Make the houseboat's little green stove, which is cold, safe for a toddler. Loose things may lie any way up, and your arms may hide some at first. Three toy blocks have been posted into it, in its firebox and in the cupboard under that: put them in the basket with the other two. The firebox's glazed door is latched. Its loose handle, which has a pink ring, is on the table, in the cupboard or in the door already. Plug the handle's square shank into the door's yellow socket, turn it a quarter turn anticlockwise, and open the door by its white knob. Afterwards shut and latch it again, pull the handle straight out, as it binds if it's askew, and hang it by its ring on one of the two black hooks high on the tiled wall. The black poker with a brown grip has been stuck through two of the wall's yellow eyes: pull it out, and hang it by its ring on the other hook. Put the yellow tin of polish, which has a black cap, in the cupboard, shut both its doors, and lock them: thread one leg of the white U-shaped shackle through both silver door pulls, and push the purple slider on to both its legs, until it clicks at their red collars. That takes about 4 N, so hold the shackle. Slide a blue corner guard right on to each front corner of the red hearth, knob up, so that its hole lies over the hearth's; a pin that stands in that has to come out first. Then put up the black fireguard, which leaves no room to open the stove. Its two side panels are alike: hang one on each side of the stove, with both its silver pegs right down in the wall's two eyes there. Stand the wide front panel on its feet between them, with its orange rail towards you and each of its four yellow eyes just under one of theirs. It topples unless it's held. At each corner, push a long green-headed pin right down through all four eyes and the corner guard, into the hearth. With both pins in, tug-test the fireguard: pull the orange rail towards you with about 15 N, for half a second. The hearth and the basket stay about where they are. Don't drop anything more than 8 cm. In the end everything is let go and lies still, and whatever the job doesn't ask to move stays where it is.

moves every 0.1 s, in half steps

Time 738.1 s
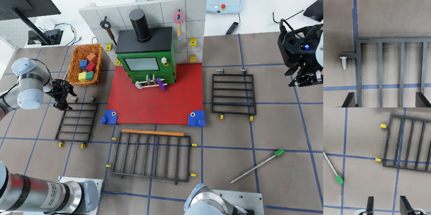C566 R579626320500600500496500600035 L347693345499600497491497400076

L545614393501500514500
L543618391501500516500
L531616412501500514500
L522610431501500512500
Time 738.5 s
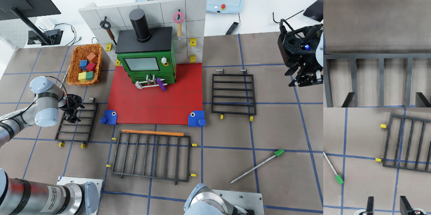C566 R579626320500600500496500600035 L352707333493600498491497400076

L511598455500500508500
L502588472
L499566484
L499546490
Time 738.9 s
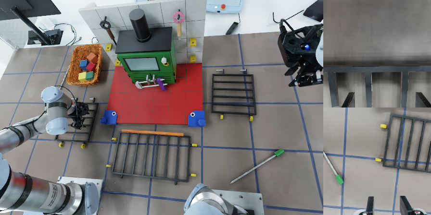C566 R579626320500600500496500600035 L353717329490600498491497400076

L500528494
L500516496
L500508498500500500460
L500504498500500500460
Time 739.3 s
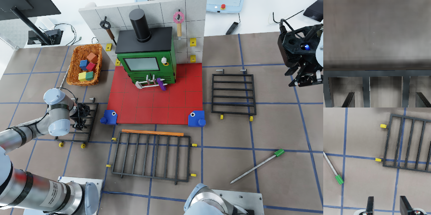C566 R579626320500600500496500600035 L353720328490599498491497400076

L498502498500500500460
hold
L500500500500500500460
L500500500500500500460
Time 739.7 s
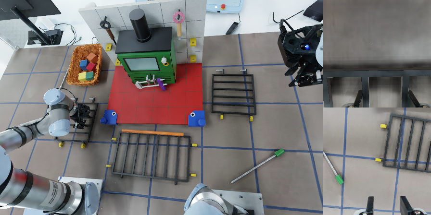C566 R579626320500600500496500600035 L353720328490599498491497400055

L500500500500500500460
L500500500500500500460
L500470500
L500440500
L500410500
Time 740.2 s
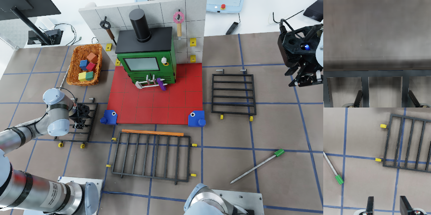C566 R579626320500600500496500600035 L353718327490599497491497400055

L500388504
L500378504
L500372504
L513354511501500478490
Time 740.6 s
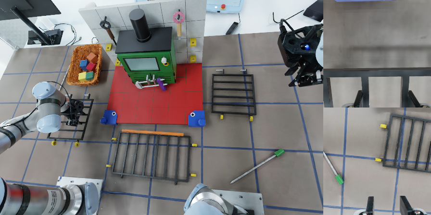C566 R579626320500600500496500600035 L353704328491600497491497400055

L527338520499500456490
L546330535498498434490
L561328546497498420490
L576334559497498414490
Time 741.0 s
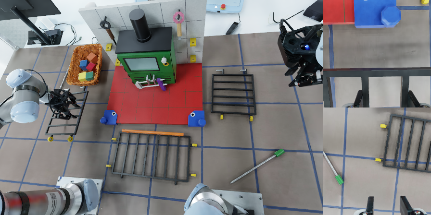C566 R579626320500600500496500600035 L358686331514599496491497400055

L589342571496498410490
L599354580496498410490
L606368588496496408490
L612380595494496408490
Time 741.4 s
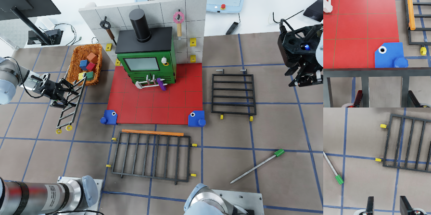C566 R579626320500600500496500600035 L370668340550586494490498400055

L617392601494496408490
L619404605494496408490
L621414607494496408490
L621426607494496408490
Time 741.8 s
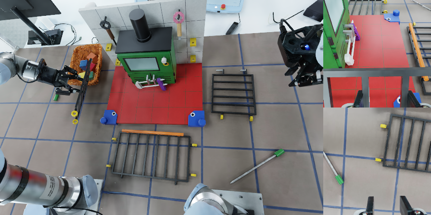C566 R579626320500600500496500600035 L384657351579561492491499400055

L621434607494496408490
L615446601495496412490
L606454598495496414490
L579468573496496436490
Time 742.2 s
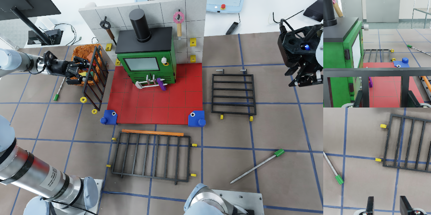C566 R579626320500600500496500600035 L398650363596527491491500400055

L551480551497496458490
L528490530499496478490
L513494517499498490490
L507498510
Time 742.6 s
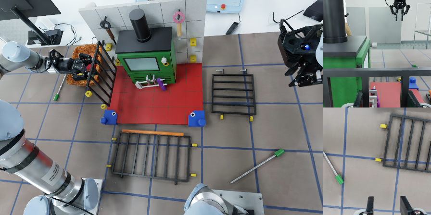C566 R579626320500600500496500600035 L403648368599514493493500400055

L504498506
hold
hold
hold
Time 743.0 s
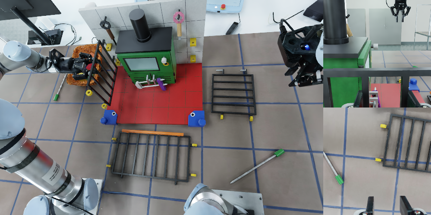C566 R579626320500600500496500600035 L403648368599513493493500400055

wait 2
L498508500
L496514500502502498490
L496518500
L496522500
